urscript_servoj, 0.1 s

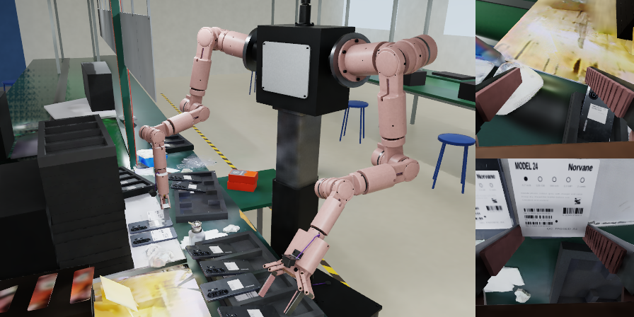R joints -81 90 100 -72 8 82 24, 399 -335 57, -3 0 -100, -37 -93 1, 76. L joints -80 -99 95 -99 20 42 -25, 570 447 192, 74 1 -68, -1 -100 -2, 81. Torso joints 270. Base. Camera 1146 1006 849, -60 -72 -34, -77 64 0
servoj([-1.4159, 1.5626, 1.7428, -1.2615, 0.1467, 1.4366, 0.4246]) # right
rq_move(15) # right
servoj([-1.3910, -1.7194, 1.6514, -1.7273, 0.3415, 0.7335, -0.4298]) # left
rq_move(2) # left
set_torso([0.270])
set_base([0.000, 0.000, 0.0000])

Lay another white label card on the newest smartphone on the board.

servoj([-1.3725, 1.5718, 1.7427, -1.1483, 0.1316, 1.3698, 0.4159]) # right
rq_move(37) # right
set_base([0.000, 0.000, 0.0014])
